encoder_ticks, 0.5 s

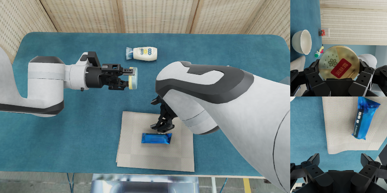R joints 13 -2 9 -153 66 145 9, 378 -28 129, -1 56 -83, -100 0 1, 85. L joints 25 24 -18 -131 -80 93 18, 479 50 213, 1 -100 0, 1 0 100, 73. Camera 153 -6 775, 42 1 -91, 4 -100 0
2191,2021,2152,311,2797,3694,2153,85,2327,2318,1845,554,1134,3105,2252,73

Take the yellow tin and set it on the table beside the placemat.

2123,2099,2082,398,2939,3449,1952,85,2327,2317,1845,553,1134,3105,2252,34
